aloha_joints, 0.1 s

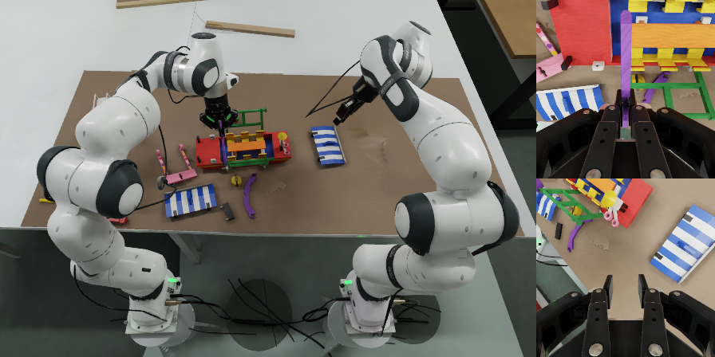R joints -14 -9 14 -112 27 93 -45, 469 -254 279, -15 41 -90, 64 -66 -40, 33. L joints -9 7 -17 -104 -7 97 -31, 474 143 188, -26 -5 -97, 14 -99 1, 8. Camera -189 -7 1126, 46 -1 -89, 0 -100 2
[-0.162, 0.117, -0.300, -1.807, -0.123, 1.691, -0.539, 0.09, -0.247, -0.153, 0.250, -1.947, 0.465, 1.626, -0.791, 0.37]

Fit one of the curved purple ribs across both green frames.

[-0.163, 0.132, -0.300, -1.798, -0.117, 1.690, -0.535, 0.00, -0.247, -0.153, 0.250, -1.947, 0.465, 1.626, -0.791, 0.37]
